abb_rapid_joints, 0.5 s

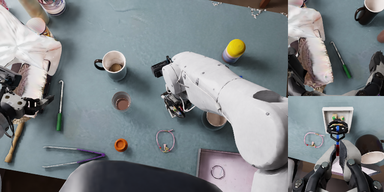R joints 31 -96 -67 -80 62 7 45, 405 -89 111, -7 -6 -100, 57 -82 1, 5. L joints 109 -79 -123 -133 51 -29 -61, 354 353 221, 78 -21 -59, -26 -97 1, 120. Camera 189 -6 1039, 23 4 -97, 17 -99 0
T_ROB_R: MoveAbsJ [30.6,-96.3,-66.8,-80.4,62.4,7.0,44.6], vmax, fine, tool0;
T_ROB_R: g_MoveTo 5.3;
T_ROB_L: MoveAbsJ [109.5,-79.4,-122.9,-132.6,50.6,-29.2,-61.0], vmax, fine, tool0;
T_ROB_L: g_MoveTo 120.2;

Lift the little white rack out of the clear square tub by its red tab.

T_ROB_R: MoveAbsJ [27.2,-95.1,-65.6,-78.5,60.1,8.4,44.2], vmax, fine, tool0;
T_ROB_R: g_MoveTo 0.0;
